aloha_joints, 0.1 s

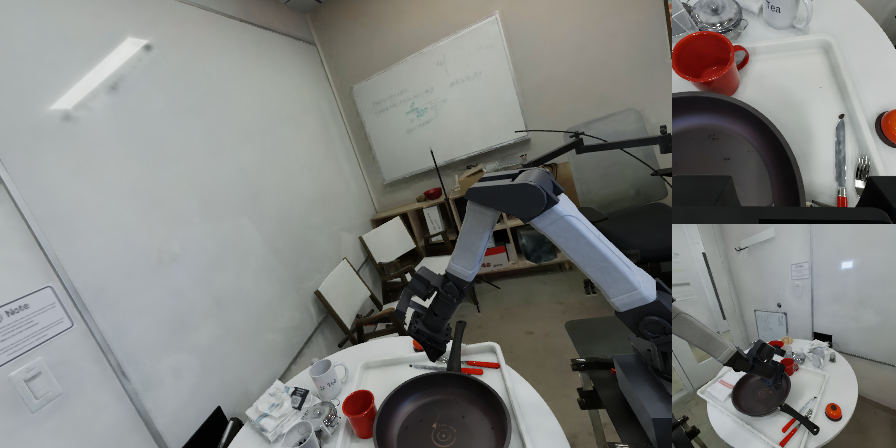R joints -22 119 60 9 -7 -15, 421 -162 138, 64 -14 -76, -11 -99 8, 31. Camera 212 572 709, 41 -89 -20, -88 -33 -35
[-0.385, 2.080, 1.054, 0.152, -0.115, -0.257, 0.42]

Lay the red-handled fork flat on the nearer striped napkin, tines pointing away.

[-0.581, 2.054, 0.866, 0.337, -0.247, -0.333, 0.41]
